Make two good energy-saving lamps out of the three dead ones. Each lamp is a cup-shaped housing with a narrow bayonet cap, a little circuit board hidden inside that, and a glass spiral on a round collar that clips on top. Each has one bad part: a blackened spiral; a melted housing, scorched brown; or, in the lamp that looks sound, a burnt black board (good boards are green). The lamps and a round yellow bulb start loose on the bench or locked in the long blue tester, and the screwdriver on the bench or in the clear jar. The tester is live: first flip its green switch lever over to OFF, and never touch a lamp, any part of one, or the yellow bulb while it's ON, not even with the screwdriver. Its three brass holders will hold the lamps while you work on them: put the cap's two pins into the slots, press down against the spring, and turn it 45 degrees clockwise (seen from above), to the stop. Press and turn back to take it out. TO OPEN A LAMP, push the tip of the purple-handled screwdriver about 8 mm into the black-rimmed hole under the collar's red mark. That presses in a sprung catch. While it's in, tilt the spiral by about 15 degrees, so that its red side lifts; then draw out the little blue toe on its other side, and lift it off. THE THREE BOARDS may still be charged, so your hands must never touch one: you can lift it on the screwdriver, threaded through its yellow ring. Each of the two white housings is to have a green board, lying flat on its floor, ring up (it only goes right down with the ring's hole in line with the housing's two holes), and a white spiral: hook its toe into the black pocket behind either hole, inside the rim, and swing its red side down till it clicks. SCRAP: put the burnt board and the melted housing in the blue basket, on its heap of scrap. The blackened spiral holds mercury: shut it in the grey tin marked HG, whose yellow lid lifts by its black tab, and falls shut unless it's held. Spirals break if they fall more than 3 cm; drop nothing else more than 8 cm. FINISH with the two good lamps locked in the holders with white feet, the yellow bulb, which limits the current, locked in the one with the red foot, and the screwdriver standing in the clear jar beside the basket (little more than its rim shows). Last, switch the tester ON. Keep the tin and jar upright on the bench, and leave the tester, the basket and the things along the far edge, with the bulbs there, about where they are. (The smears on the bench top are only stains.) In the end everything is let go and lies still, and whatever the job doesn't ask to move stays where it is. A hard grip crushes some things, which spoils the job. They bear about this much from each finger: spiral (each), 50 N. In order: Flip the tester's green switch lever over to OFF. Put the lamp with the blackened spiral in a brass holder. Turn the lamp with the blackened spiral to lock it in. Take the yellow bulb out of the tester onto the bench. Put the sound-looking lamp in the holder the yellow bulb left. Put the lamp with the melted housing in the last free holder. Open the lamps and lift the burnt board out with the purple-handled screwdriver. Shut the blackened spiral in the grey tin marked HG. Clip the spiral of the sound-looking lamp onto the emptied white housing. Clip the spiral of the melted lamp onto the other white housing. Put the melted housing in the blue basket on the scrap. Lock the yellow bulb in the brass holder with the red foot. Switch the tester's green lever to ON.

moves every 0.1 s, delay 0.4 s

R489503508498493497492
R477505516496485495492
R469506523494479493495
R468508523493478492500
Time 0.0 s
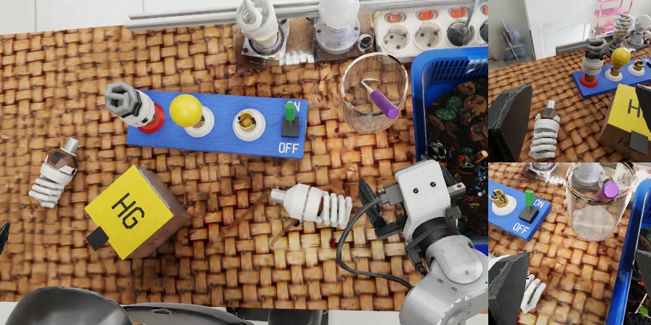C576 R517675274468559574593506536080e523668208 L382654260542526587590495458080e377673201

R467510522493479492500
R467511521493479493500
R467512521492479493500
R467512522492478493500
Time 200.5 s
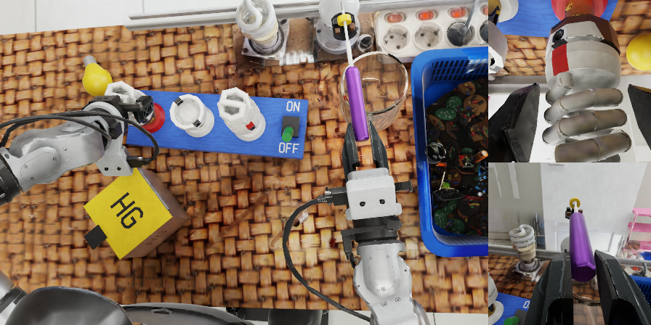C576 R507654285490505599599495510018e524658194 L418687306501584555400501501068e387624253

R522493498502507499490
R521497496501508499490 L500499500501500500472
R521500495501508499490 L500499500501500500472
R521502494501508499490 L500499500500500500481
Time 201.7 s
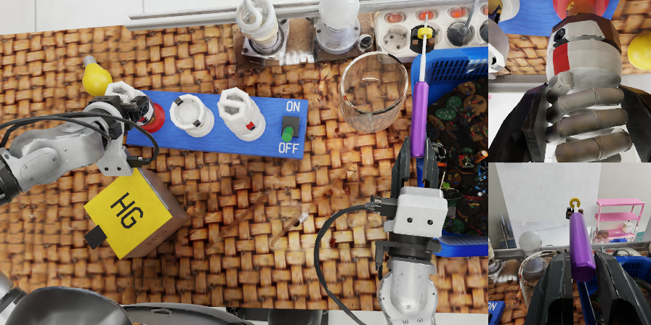C576 R524657280512506599599498488018e520658187 L418687306501583555400501501052e387624253

R516511493500506497490
R515511493499506498490
R515511494499505498490e496501496
R514511494499505498490
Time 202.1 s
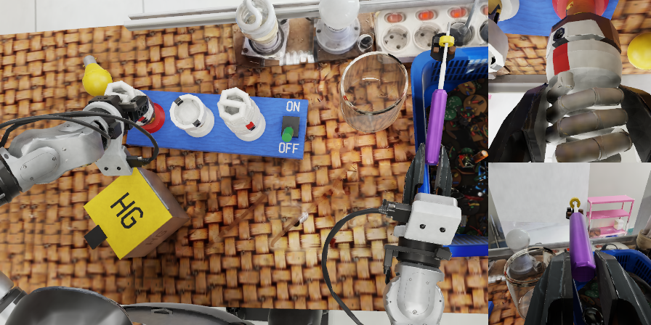C576 R528659278518506598598500482018e519659186 L418687306501583555400501501052e387624253

R515511493500505498490
R514512493500505498490
R513512494499505498490
R512513494498504498490
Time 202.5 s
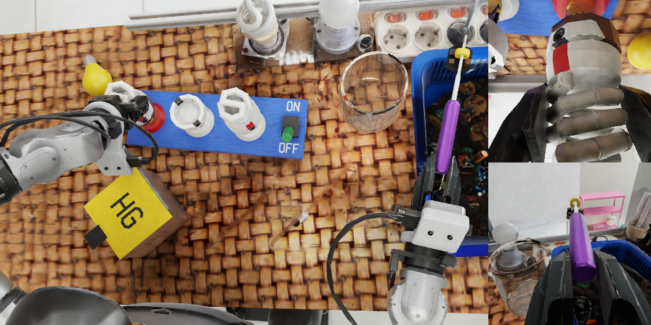C576 R532664276523507597597500477018e516661184 L418687306501583555400501501052e387624253

R512512494498504498490
R513512494499504498490
R513512495499504498490
R513513495499505498490
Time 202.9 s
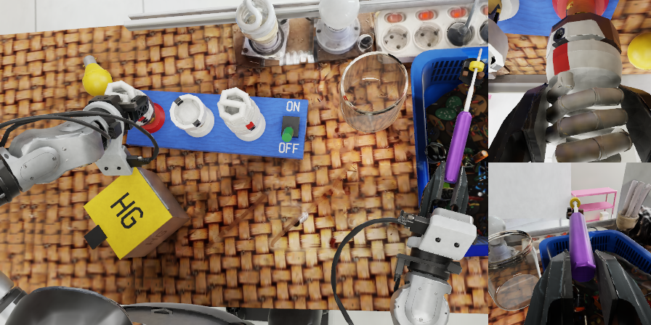C576 R535669273528509596596501472018e514662183 L418687306501583555400501501052e387624253

R510510496499504498490
R510511498496503499490
R510511501493502500490
R511513503490502501490
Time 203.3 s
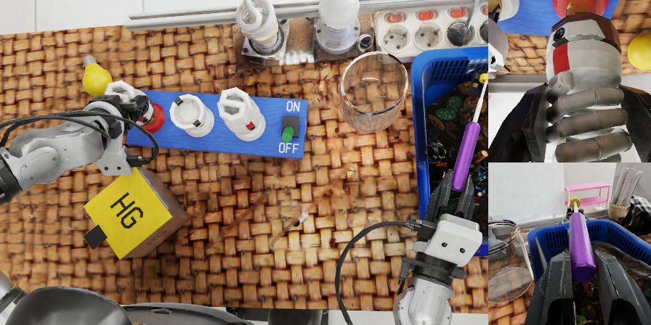C576 R539674271532510594595502468018e513664182 L418687306501583555400501501052e387624253

R511515504490503502490
R511510502492503501490
R511509505490502502490
R509509508486501504490
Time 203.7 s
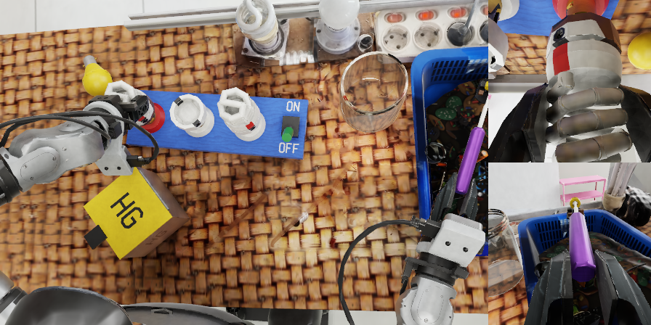C576 R541678271534515593594501466018e513665183 L418687306501583555400501501052e387624253

R510507509485501504490
R509499505483502505490
R508490502481502506490
R506487501486502504490
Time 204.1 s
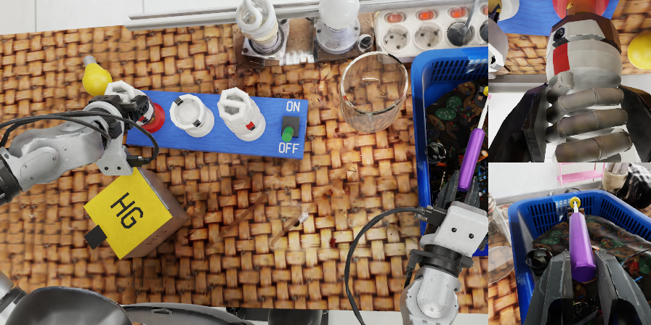C576 R542683273534527590594501465018e516662186 L418687306501583555400501501052e387624253

R505486497490502503490
R506484494493503502490
R505480495492502502490
R505482497495502501490
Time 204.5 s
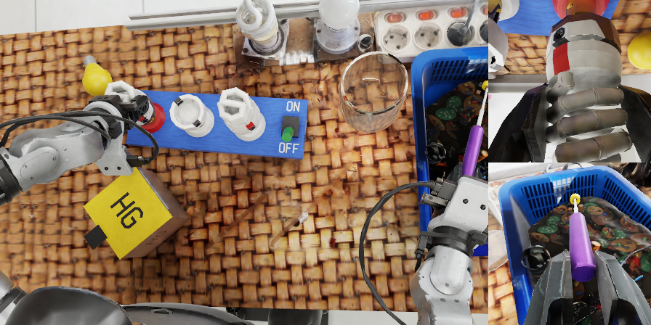C576 R543683275531547583594500465018e523655191 L418687306501583555400501501052e387624253

R505483497497501500490
R505484496498502500490
R505483496e501498502
R505483497499502499490e501500502
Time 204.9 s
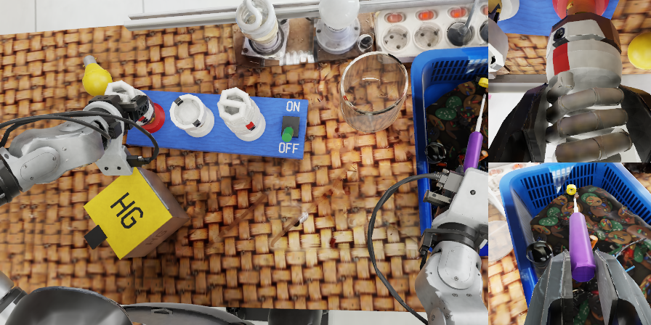C576 R543680273529558576593500465018e526649193 L418687306501583555400501501052e387624253

R505485496499502499490
R505487496
R505488498
R505490497
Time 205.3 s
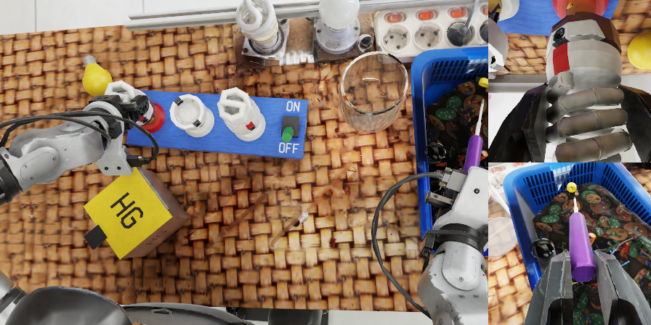C576 R542676272528561574593501464018e527646194 L418687306501583555400501501052e387624253

R505490497503501497490
R504490496504501496490
R505491496505501496490
R506491496504501495490e497510496
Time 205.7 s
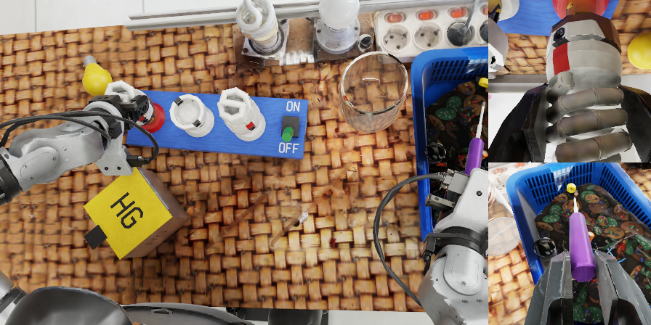C576 R542674271528562573593501464018e527646193 L418687306501583555400501501052e387624253

R506491497504502496490e497510497
R506491496503502496490
R506491496503502496490
R507491496504502496490
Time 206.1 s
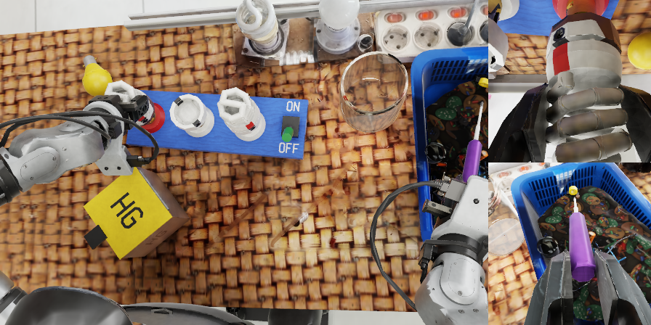C576 R541673269528560575593502464018e525648191 L418687306501583555400501501052e387624253

R507492496504502496490
R507492496504502496490
R506492496504502495490
R506492496503502496490
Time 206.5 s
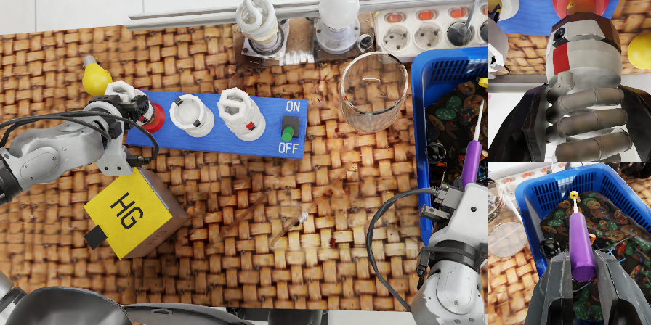C576 R540671268528557577593502465018e524651190 L418687306501583555400501501052e387624253

R507492496503502496490
R507493497502502497490
R508494498501502497490
R508495499501502497490
